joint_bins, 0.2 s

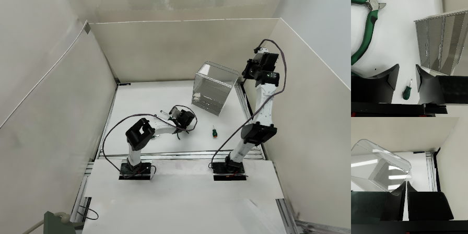R joints -14 103 126 -50 -14 -1, 472 -380 387, 90 2 -44, -2 -99 -10, 3. L joints -55 110 66 1 -33 -94, 346 -68 90, 81 -18 -55, 41 -49 77, 41. Camera -182 20 954, 52 2 -85, 0 -100 -2

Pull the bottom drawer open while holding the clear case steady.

133 135 133 135 125 124 2 126 143 139 134 129 119 116
